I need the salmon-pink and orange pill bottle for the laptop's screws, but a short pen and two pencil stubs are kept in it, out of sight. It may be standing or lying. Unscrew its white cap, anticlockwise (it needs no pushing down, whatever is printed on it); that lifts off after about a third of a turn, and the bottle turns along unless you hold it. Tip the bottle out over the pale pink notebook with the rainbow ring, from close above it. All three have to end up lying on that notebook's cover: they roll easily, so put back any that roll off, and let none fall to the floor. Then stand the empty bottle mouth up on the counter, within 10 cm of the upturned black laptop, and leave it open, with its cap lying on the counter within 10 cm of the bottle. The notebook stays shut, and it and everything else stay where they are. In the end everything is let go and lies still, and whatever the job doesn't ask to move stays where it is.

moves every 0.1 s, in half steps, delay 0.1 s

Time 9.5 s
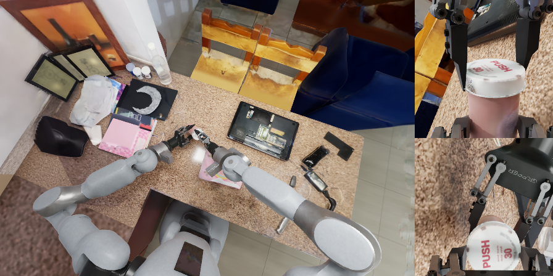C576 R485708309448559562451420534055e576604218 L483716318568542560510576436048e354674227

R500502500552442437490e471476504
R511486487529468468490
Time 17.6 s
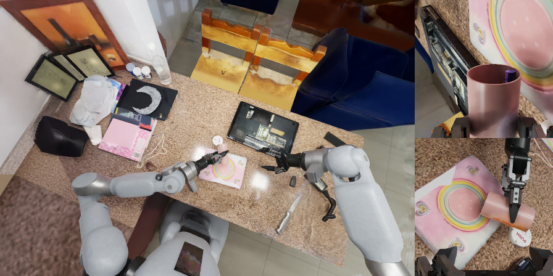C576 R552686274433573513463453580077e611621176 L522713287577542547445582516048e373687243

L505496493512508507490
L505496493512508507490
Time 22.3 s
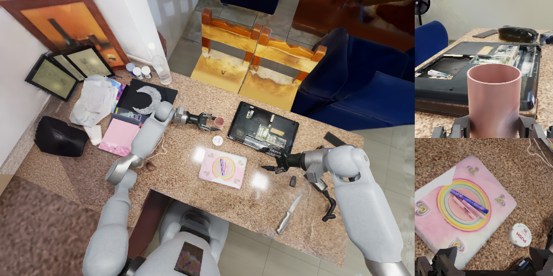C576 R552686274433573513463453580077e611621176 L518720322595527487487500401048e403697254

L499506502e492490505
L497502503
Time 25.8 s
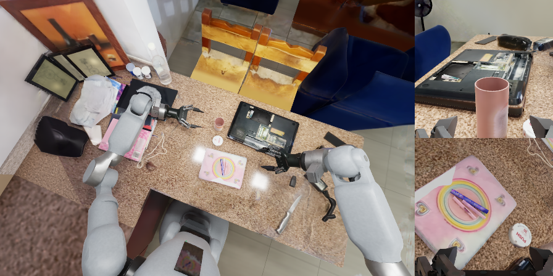C576 R552686274433573513463453580077e611621176 L495707326595527487487500401078e386687254

hold
hold
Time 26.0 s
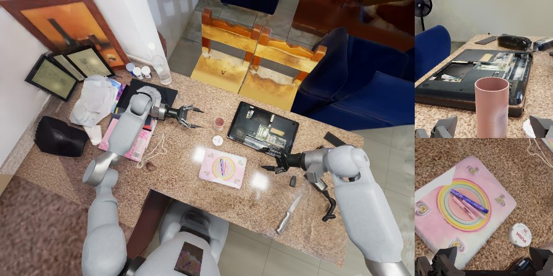C576 R552686274433573513463453580077e611621176 L495707326595527487487500401078e386687254

done
